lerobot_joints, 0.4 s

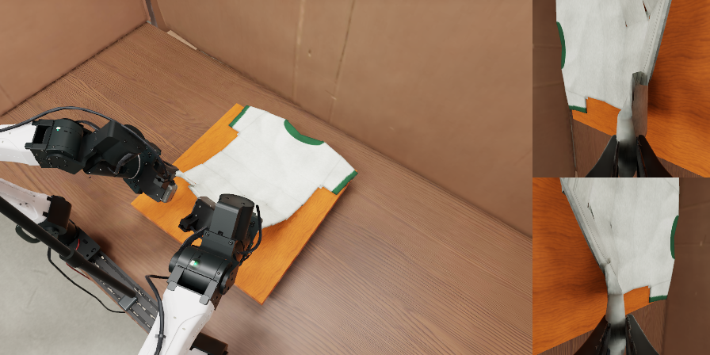R joints 17 51 50 -47 -6 -80, 251 -158 235, 64 29 -71, 73 4 68, 11. L joints -47 64 55 -43 -18 55, 249 61 226, 63 -23 -74, -76 2 -65, 11. Camera 21 -387 917, 42 33 -85, 61 -79 0
{"right_j1.pos": 17.4, "right_j2.pos": 51.2, "right_j3.pos": 49.9, "right_j4.pos": -47.2, "right_j5.pos": -6.0, "right_j6.pos": -79.7, "right_grip.pos": 12, "left_j1.pos": -46.9, "left_j2.pos": 64.1, "left_j3.pos": 55.5, "left_j4.pos": -42.7, "left_j5.pos": -18.3, "left_j6.pos": 54.6, "left_grip.pos": 12}

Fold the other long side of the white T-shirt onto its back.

{"right_j1.pos": 24.1, "right_j2.pos": 40.2, "right_j3.pos": 32.3, "right_j4.pos": -48.9, "right_j5.pos": -3.2, "right_j6.pos": -71.6, "right_grip.pos": 0, "left_j1.pos": -58.1, "left_j2.pos": 58.9, "left_j3.pos": 38.2, "left_j4.pos": -39.0, "left_j5.pos": -19.9, "left_j6.pos": 39.4, "left_grip.pos": 0}
